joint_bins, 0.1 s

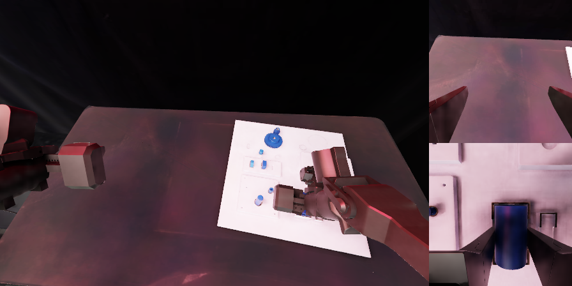R joints 4 95 55 -34 3 13, 333 -238 31, 27 -4 -96, -16 -99 -1, 29. L joints -1 69 73 -45 0 0, 348 246 273, 75 -2 -66, -1 -100 1, 86. Camera 185 -16 545, 56 4 -83, 3 -100 -3

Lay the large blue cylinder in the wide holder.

128 128 128 129 129 130 68 128 128 128 128 128 128 255
